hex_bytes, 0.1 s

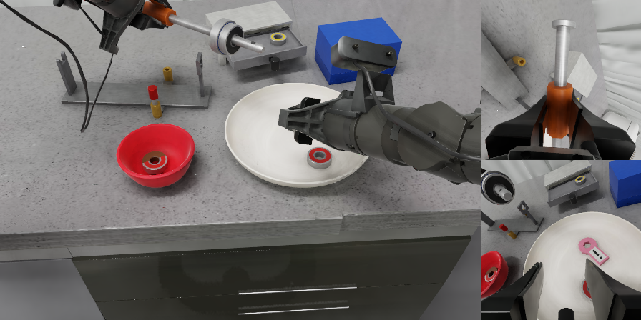R 84 387 449, -40 51 76, 91 35 24, 49. L -131 332 629, 41 70 58, 40 -71 58, 24. Camera 480, -2 72 69, 100 2 0

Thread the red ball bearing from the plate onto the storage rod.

7D482D80E7FB79B745846800800800800800800FFF
